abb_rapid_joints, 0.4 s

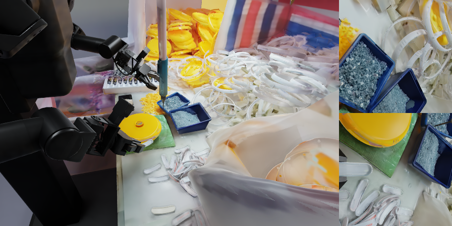R joints 55 -41 0 -141 -23 32 -1, 230 -206 104, 61 35 -71, 50 -86 1, 19. L joints 25 44 -11 -126 25 32 1, 377 210 115, 72 -36 -59, -52 -85 -11, 68. Camera 226 -718 613, 18 79 -59, 97 -23 -1
T_ROB_R: MoveAbsJ [55.3,-41.3,-0.2,-140.7,-22.7,32.4,-1.1], vmax, fine, tool0;
T_ROB_R: g_MoveTo 18.5;
T_ROB_L: MoveAbsJ [25.2,44.1,-10.8,-126.0,25.1,32.3,0.5], vmax, fine, tool0;
T_ROB_L: g_MoveTo 68.4;

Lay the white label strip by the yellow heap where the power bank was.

T_ROB_R: MoveAbsJ [57.4,-34.3,-5.4,-136.2,-24.4,28.9,-2.0], vmax, fine, tool0;
T_ROB_R: g_MoveTo 6.4;
T_ROB_L: MoveAbsJ [21.5,35.3,-11.2,-119.5,23.4,29.9,5.7], vmax, fine, tool0;
T_ROB_L: g_MoveTo 69.1;
